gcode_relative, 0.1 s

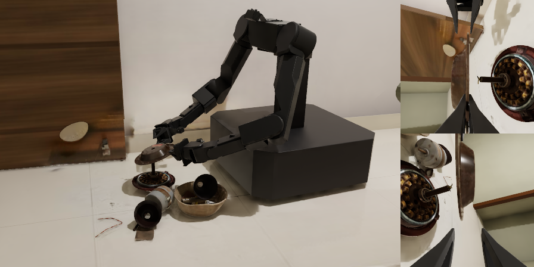R 491 -156 177, 64 77 -8, 29 -14 95, 34. L 476 33 193, 47 -85 -24, -29 11 -95, 2. Camera 960 1679 902, -33 -88 -34, -94 35 0

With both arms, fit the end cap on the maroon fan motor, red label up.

T1 G91 G1 X0.0 Y0.8 Z-0.7 A-0.7 B-0.5 C0.5 S34.7
T2 G91 G1 X0.3 Y-1.2 Z0.3 A-0.3 B0.2 C-0.5 S0.0
